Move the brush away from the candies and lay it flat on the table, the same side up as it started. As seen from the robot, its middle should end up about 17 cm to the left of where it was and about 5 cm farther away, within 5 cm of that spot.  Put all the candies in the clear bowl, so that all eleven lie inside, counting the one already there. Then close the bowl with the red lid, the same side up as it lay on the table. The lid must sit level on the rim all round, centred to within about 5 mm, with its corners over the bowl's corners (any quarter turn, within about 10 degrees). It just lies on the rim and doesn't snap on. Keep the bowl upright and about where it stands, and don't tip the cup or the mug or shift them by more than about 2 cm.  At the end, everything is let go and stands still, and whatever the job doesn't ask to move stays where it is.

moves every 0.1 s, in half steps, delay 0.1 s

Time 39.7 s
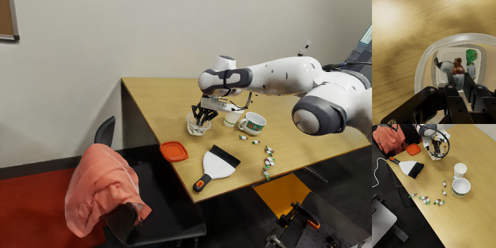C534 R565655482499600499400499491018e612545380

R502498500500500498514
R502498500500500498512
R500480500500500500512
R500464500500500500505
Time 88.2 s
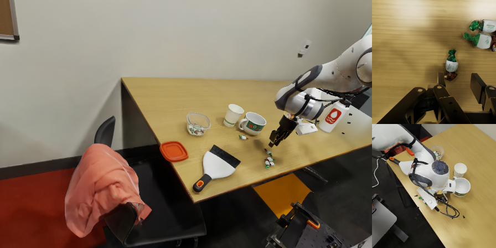C534 R661652471500600499414500449040e642511383

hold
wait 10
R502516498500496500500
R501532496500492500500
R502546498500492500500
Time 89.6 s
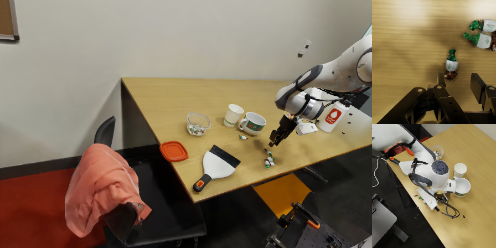C534 R661652471500600499415499448040e642512383

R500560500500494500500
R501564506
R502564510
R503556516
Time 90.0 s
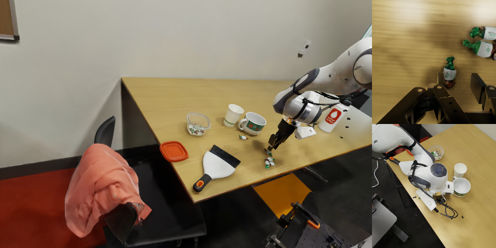C534 R661658469500600498416499446040e642514385

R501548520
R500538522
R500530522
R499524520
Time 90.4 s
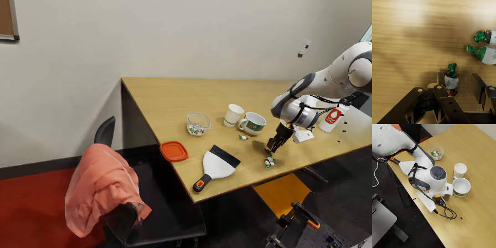C534 R662662469501600498416499446040e642517387

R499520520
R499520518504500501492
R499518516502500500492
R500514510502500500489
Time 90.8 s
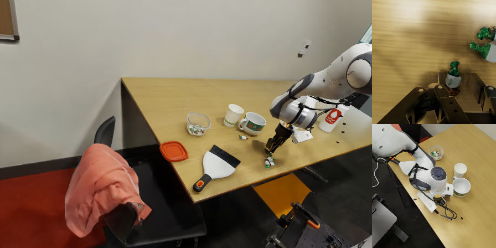C534 R662664470500600499416500446031e642518388

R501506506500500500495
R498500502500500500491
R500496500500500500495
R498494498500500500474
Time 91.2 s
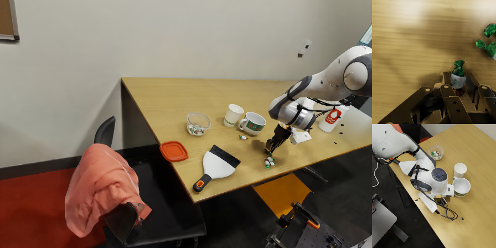C534 R662665471500600499416500445022e642519388

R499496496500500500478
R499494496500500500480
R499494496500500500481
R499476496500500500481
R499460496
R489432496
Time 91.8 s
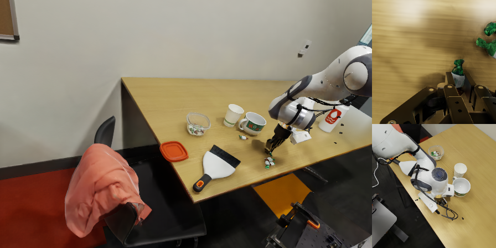C534 R661664472500600500416500445019e642518388

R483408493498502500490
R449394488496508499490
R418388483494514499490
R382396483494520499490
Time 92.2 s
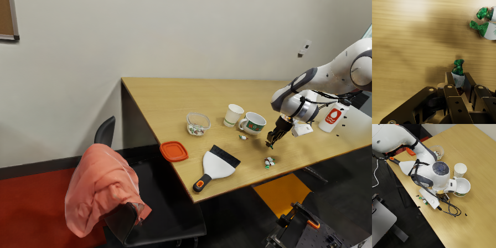C534 R656652476499600502415500447019e640513383

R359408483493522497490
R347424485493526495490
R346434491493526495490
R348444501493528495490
